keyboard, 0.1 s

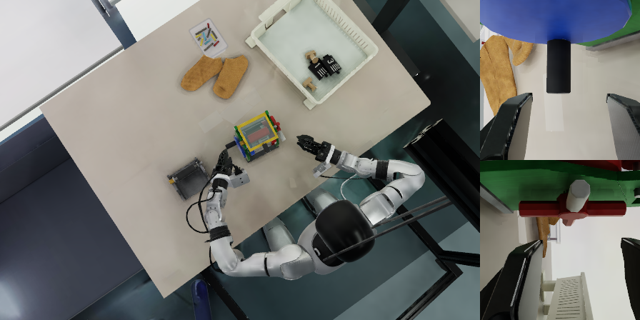R 195 1385 238, -92 2 39, -1 -100 3, 39. L -45 1397 197, 19 45 87, 24 84 -49, 41. Camera 1474, 0 99 13, 100 0 0

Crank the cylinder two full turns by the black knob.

-
